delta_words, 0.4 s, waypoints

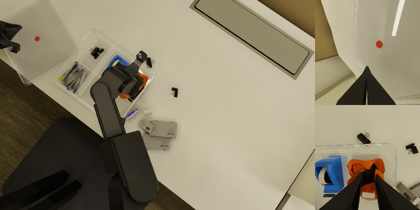R -81 780 186, 22 95 24, 78 -2 -62, 29. L -515 779 386, 42 71 56, -43 70 -57, 0. Camera 832, 0 99 12, 100 0 0

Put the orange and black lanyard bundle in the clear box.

R up 47 away 2 ccw 1 open 1 L right 0 tipaway 0
